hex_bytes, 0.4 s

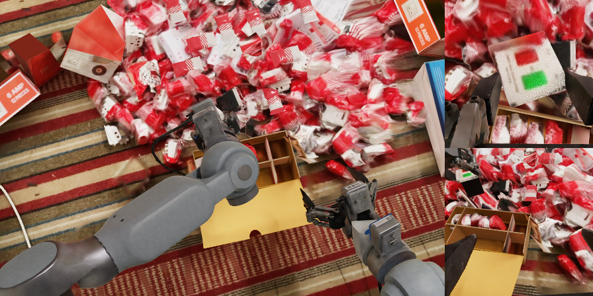R 196 1100 232, -35 58 73, 91 1 42, 101. L -22 1192 380, -12 82 56, 89 -16 42, 57. Camera 1328, 0 97 26, 100 0 0

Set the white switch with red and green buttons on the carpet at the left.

8008008008008008000007982B3710801809804D8A
